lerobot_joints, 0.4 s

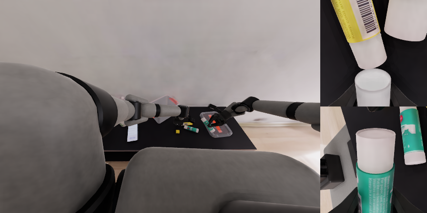R joints -50 59 -69 -74 45 21 -79, 399 -253 111, -29 74 -61, 68 -30 -68, 29. L joints -45 3 -80 -75 -11 56 -46, 468 -64 18, 11 -1 -99, -98 16 -11, 27. Torso joints 280. Base. Camera 61 60 623, 70 2 -72, 4 -100 0
{"right_j1.pos": -49.7, "right_j2.pos": 59.2, "right_j3.pos": -68.5, "right_j4.pos": -74.2, "right_j5.pos": 44.9, "right_j6.pos": 20.7, "right_j7.pos": -78.7, "right_grip.pos": 32, "left_j1.pos": -45.1, "left_j2.pos": 2.7, "left_j3.pos": -80.2, "left_j4.pos": -74.7, "left_j5.pos": -11.4, "left_j6.pos": 55.6, "left_j7.pos": -46.5, "left_grip.pos": 30, "t1.pos": 280.0, "forward.pos": 0.0, "left.pos": 0.0, "turn_left.pos": 0.0}

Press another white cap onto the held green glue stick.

{"right_j1.pos": -49.7, "right_j2.pos": 59.2, "right_j3.pos": -68.5, "right_j4.pos": -74.2, "right_j5.pos": 44.9, "right_j6.pos": 20.7, "right_j7.pos": -78.7, "right_grip.pos": 0, "left_j1.pos": -49.5, "left_j2.pos": 5.2, "left_j3.pos": -80.4, "left_j4.pos": -82.4, "left_j5.pos": -9.1, "left_j6.pos": 59.6, "left_j7.pos": -47.3, "left_grip.pos": 0, "t1.pos": 280.0, "forward.pos": 0.0, "left.pos": 0.0, "turn_left.pos": 0.0}
